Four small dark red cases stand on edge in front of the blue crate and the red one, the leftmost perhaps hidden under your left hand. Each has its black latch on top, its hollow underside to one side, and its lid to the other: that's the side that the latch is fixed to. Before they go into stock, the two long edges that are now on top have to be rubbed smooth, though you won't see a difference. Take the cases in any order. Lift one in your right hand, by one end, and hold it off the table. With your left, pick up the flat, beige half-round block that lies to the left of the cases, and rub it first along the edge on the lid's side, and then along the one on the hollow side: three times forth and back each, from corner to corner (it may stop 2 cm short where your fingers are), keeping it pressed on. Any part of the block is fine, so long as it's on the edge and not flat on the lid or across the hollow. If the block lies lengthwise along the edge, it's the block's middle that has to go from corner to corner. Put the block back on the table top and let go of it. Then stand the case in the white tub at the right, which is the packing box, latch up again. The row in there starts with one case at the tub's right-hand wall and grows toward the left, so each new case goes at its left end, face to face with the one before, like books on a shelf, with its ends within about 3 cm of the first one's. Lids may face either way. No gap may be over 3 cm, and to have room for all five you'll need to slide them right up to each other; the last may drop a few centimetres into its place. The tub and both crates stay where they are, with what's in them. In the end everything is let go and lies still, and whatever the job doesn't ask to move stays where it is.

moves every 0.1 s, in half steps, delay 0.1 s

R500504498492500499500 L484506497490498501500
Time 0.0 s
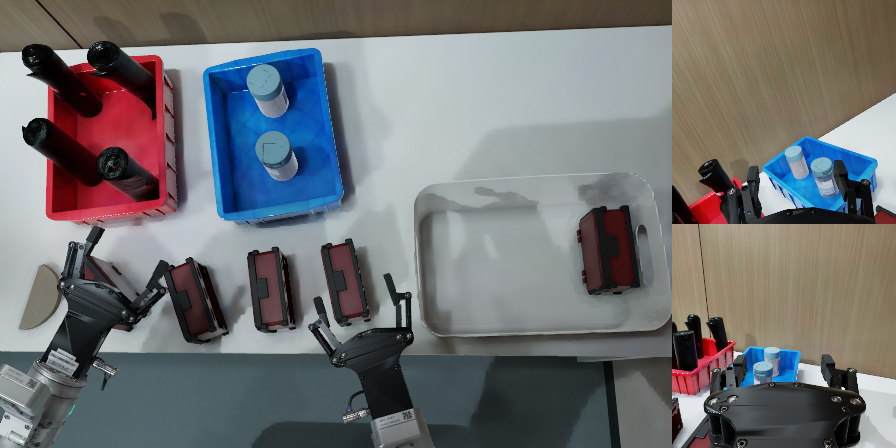C574 R488660273470499595405504470071e528663132 L429652282545495589587524457071e363659152

R500510494484502495500 L466512496482494503500
R501510492475504494500 L445512494474490504500
R499514488470502494500 L437516493468490504500
R499510488469502492500 L431514491466490506500
R501508490469504492500 L429516491464488507500
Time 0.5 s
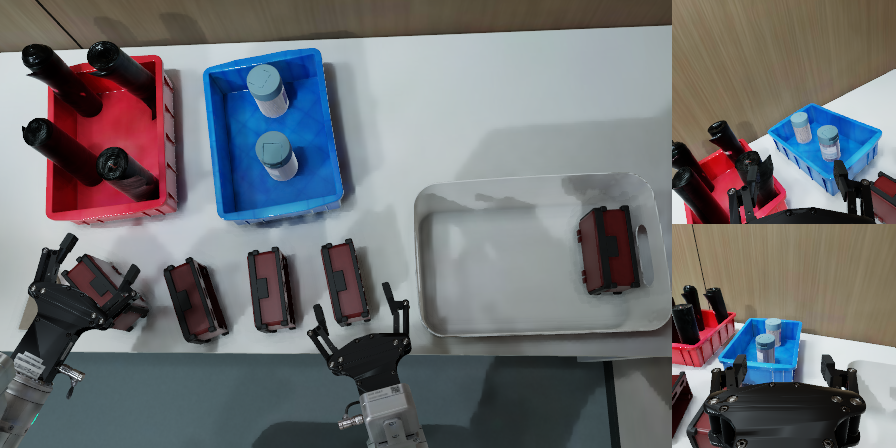C574 R487665270472521593404502471071e529663133 L417657281538517591590517459071e359658150

R499508490469504492500 L431514491466488504500
R497510492469502492500 L431512493466488504500
R497510492469502492500 L429512493466488506500
R497510492469504492500 L429508495468488506500
R495512492469504492500 L429510495466488504500
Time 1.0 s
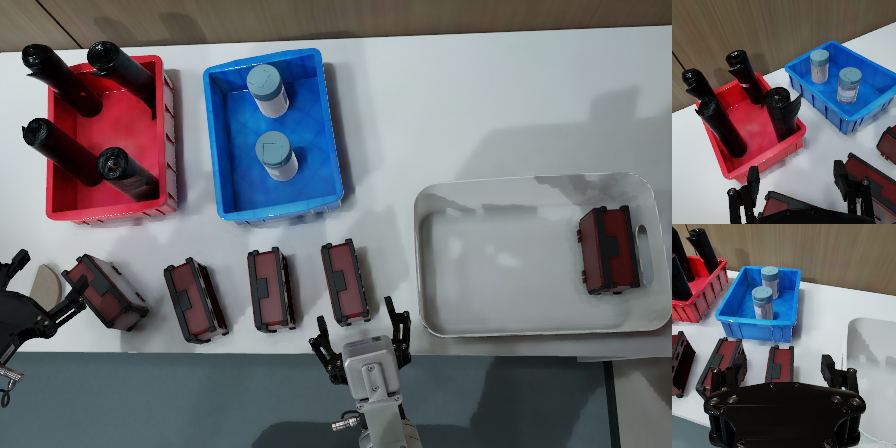C574 R488671267478551583404501473071e527663141 L400663278528548583593508464071e354654153

R494516494470502494500 L429512495466488504500
R494520494470502494500 L430514497466488504500
R498522494469504492500 L430520497466488504500e427428543
R508520495477502490500e577452561 L450510500480494507500
R508528493473502488500e559452562 L446522498481494509500
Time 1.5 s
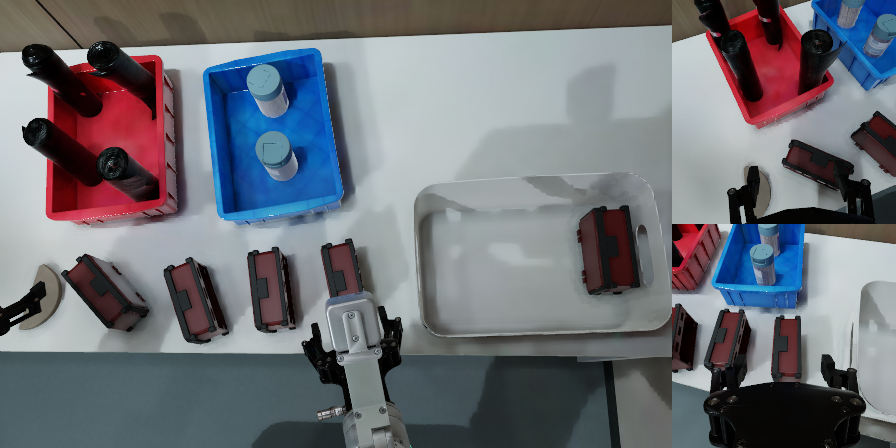C574 R486675265481571568403497476071e529660154 L384667276519572567596501472071e347646162

R510530495473502488500 L447540494474492506500
R504520502481502491500 L446532498478492508500
R502524502485502493500 L458538499482494505495e475460518
R498534500484500495500e506478534 L462554497482494505495
R496540498480500495500e505476536 L458564495482492505500
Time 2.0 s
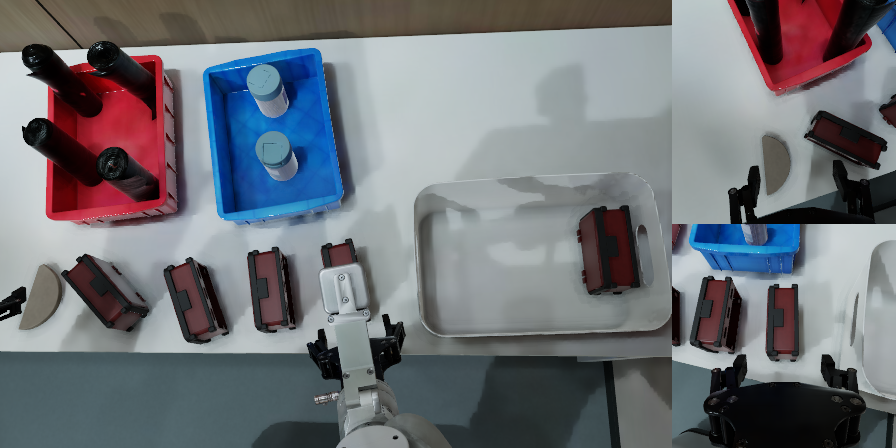C574 R486683263487584552403499477071e535652166 L374677275513584553597500477068e338634167

R506522504488502495500 L478540498488496503500
R502518506496502496495 L492542499e486476507
R498524504498500498495e519480513 L496550500498500500500e482472505
R494526500e527472516 L484554495
R506518504498500496500 L492540499496498500500
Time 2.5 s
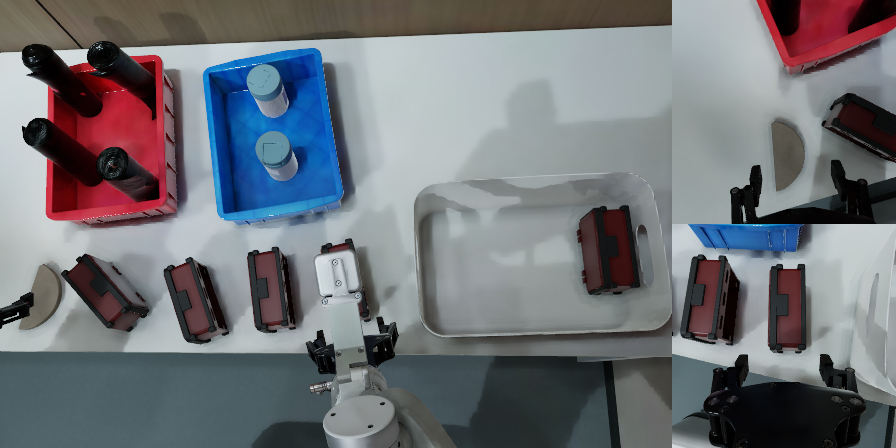C574 R486690263489588546402499478068e537648171 L369690275510587548598500480066e336630169

R502514502 L496532498
R500506502e517478513 L502526500e495486508
Re525470514 L502524498e492482507
R506498504 L492516501
L496516500
